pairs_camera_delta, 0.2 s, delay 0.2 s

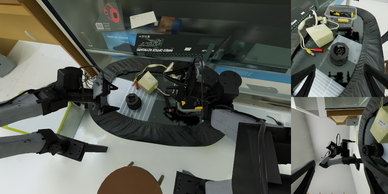R 79 -53 479, -93 -27 25, 12 41 90, 98. L -130 4 575, 86 8 50, 16 89 -42, 97. Camera 612, -13 -39 -91

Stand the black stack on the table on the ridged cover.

R: position x=+0 y=+0 z=+0 rotation rx=-0.1 ry=+0.0 rz=+0.0 grip=+1 | L: position x=-1 y=-2 z=-6 rotation rx=+0.1 ry=+0.2 rz=-0.2 grip=+2
